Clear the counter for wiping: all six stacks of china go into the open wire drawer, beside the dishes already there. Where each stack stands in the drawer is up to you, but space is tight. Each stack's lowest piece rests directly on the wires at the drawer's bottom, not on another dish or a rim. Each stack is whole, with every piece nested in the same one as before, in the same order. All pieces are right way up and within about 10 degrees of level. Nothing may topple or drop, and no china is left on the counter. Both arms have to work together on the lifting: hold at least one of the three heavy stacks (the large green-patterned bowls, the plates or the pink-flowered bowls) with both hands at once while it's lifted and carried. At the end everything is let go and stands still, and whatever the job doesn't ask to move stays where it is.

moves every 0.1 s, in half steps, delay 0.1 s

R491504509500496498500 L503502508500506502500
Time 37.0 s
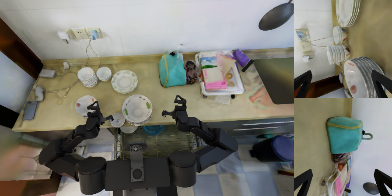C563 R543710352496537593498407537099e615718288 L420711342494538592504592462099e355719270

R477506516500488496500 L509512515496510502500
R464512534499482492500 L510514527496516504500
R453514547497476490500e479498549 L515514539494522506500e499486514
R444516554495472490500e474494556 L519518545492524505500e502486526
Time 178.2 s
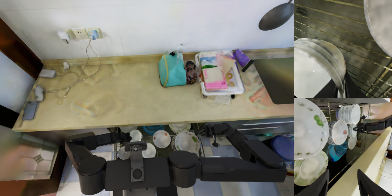C563 R583756313422562498438422499045e626670262 L461825318545588516415547477009e379737297

L503506484
L499506490
L499504490
L499504490
L499504492
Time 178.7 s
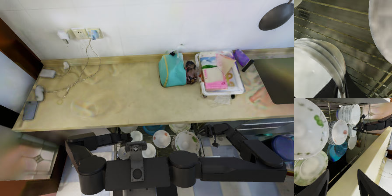C563 R583756313422562498438422499045e626670262 L462825317545588515415548477009e380738297

L498504494
L496504496
L496504496
L496504496
L496504496
L498504496
L496504496
L498502496
L498502496
L498502496
L498502496
L498502496
L498502498
L498502498500500500531
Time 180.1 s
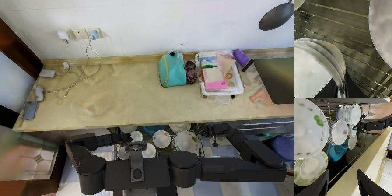C563 R583756313422562498438422499045e626670262 L462825316546588515415548477009e380738296

L498502498500500500531
L498498506502500500522
L500490524504498500505
L498490524
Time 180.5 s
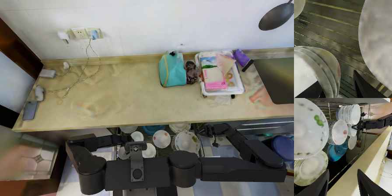C563 R583756313422562498438422499045e626670262 L462827312545588512415547476039e380739296

L501490520
L501492516
L495480512
L488470505
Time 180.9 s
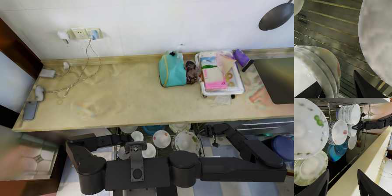C563 R583756313422562498438422499045e626670262 L462827313545589512415547476039e380738296

L482448499
L474438496
L490422495502498496500
L510412495502498494500
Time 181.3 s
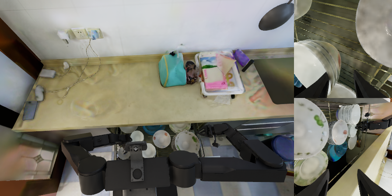C563 R583756313422562498438422499045e626670262 L458818313544589512415546476039e375734295

L523394490503498492500
L523384488505498492500
L519378487505498492500
L519378487503500492500
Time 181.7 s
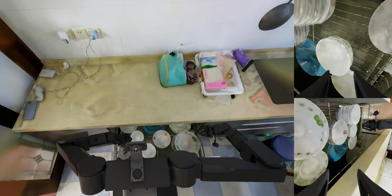C563 R583756313422562498438422499045e626670262 L461800310545588513416547473039e371728295

L517376493507502492500
L514378499509504493500
L510392497509504493500
L506404498509504493500
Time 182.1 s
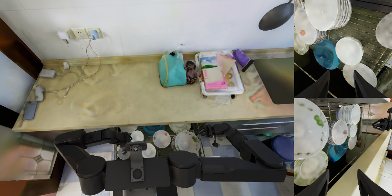C563 R583756313422562498438422499045e626670262 L464778307549586513418550473039e368723295

L500430494506506494500
L498446500508504499500
L494474500
L500486504e496486504
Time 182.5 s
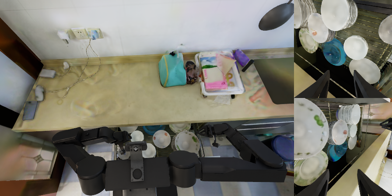C563 R583756313422562498438422499045e626670262 L464767306551585514418552476039e367719296

L500496502e496488502
L496498500
L496502494
L496502494
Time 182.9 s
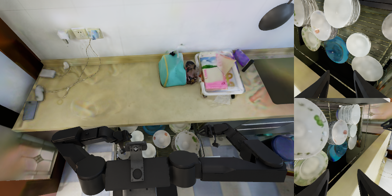C563 R583756313422562498438422499045e626670262 L464765307551584516419554478039e367718297

L496502494
L496500496
hold
hold
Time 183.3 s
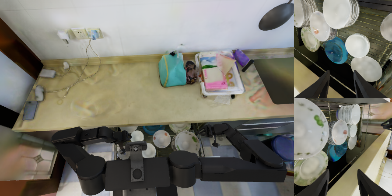C563 R583756313422562498438422499045e626670262 L464765307551585515418553478039e367718297

hold
hold
hold
hold
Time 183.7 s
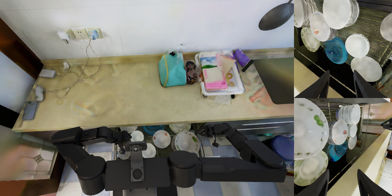C563 R583756313422562498438422499045e626670262 L464765306551585515418553478039e367718297

hold
hold
hold
hold
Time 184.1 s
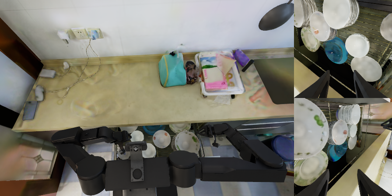C563 R583756313422562498438422499045e626670262 L464765306551585515418553478039e367718297

hold
hold
hold
hold
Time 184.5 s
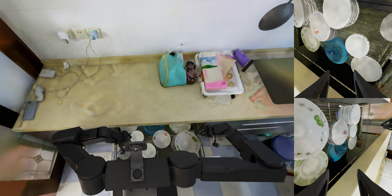C563 R583756313422562498438422499045e626670262 L464765307551585515418553478039e367718297

done
